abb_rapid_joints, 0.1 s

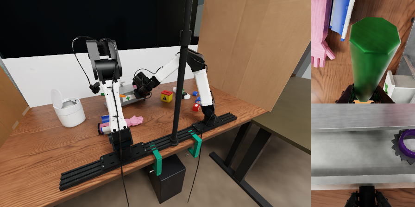R joints 45 111 68 -2 26 25, 403 50 108, 76 13 -64, 17 -99 0, 14. L joints 1 102 94 -80 11 -99, 334 223 193, 3 -18 -98, 99 17 -1, 15. Camera -386 284 528, 77 -37 -51, -43 -90 0
T_ROB_R: MoveAbsJ [45.3,111.1,68.4,-1.7,26.5,24.6], vmax, fine, tool0;
T_ROB_R: g_MoveTo 14.1;
T_ROB_L: MoveAbsJ [0.9,102.2,93.8,-80.1,11.1,-99.1], vmax, fine, tool0;
T_ROB_L: g_MoveTo 14.9;

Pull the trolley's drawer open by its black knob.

T_ROB_R: MoveAbsJ [49.3,104.9,60.0,-1.1,29.4,28.3], vmax, fine, tool0;
T_ROB_R: g_MoveTo 4.8;
T_ROB_L: g_MoveTo 0.0;
